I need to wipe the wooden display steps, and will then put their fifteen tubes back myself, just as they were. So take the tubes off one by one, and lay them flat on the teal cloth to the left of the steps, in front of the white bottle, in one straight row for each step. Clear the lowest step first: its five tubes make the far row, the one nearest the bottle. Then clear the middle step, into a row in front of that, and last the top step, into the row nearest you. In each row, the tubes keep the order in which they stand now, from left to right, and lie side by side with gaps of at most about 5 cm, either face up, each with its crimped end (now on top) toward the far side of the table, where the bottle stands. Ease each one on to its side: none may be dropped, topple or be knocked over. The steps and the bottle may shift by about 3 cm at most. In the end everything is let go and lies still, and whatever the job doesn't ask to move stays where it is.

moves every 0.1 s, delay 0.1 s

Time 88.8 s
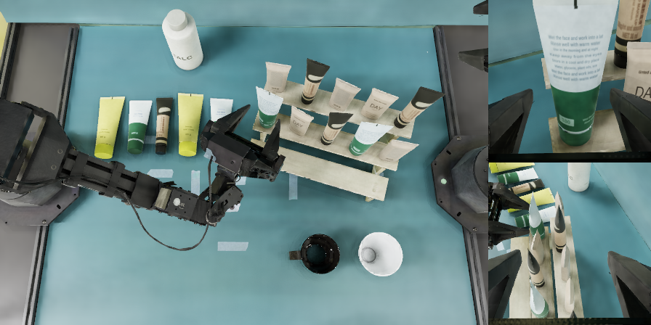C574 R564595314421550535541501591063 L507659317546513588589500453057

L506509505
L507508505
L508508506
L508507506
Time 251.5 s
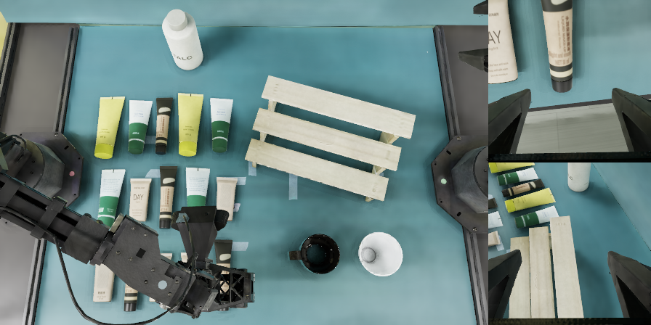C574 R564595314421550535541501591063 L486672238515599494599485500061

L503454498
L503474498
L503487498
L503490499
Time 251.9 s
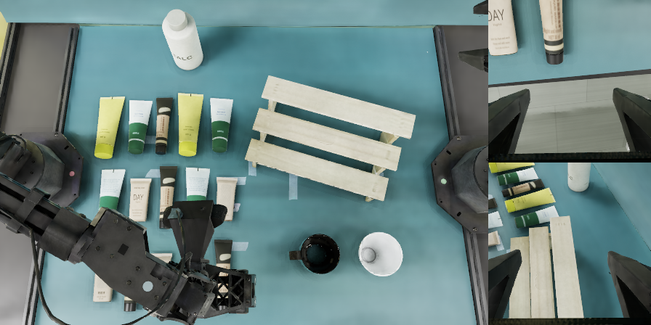C574 R564595314421550535541501591063 L486660238515599494599485501062

L502492499
L502492499
L502492499
L502495500
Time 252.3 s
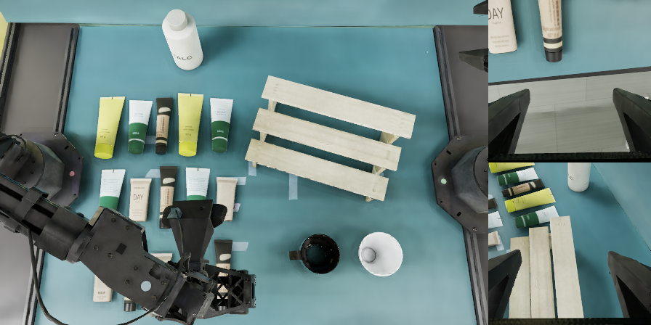C574 R564595314421550535541501591063 L487658238516599494599484500062

L501497499
hold
hold
hold
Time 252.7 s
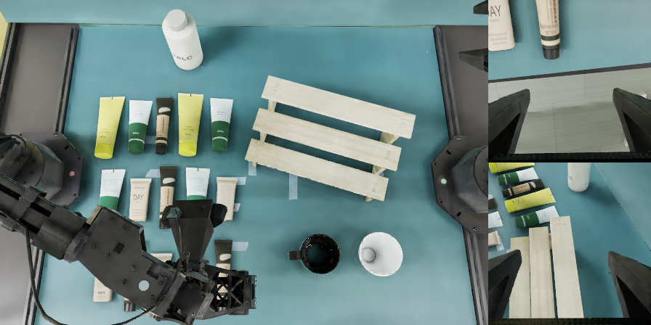C574 R564595314421550535541501591063 L487658237517598493599483500062

hold
hold
hold
hold
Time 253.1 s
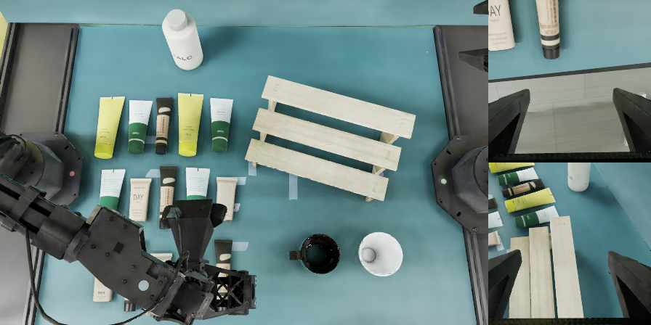C574 R564595314421550535541501591063 L487657237517598493599483500062

hold
hold
hold
hold
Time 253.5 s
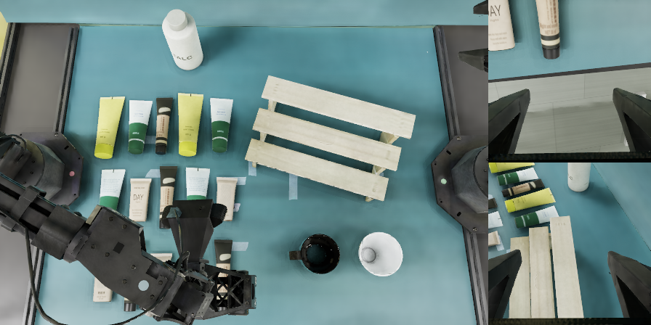C574 R564595314421550535541501591063 L487657237517598493599483500062

hold
hold
hold
hold
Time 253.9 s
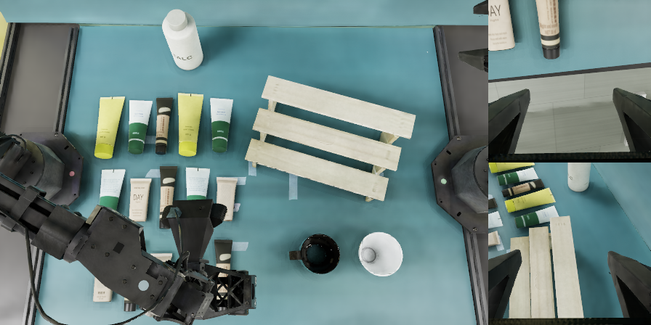C574 R564595314421550535541501591063 L487657237517598493599483500062

done
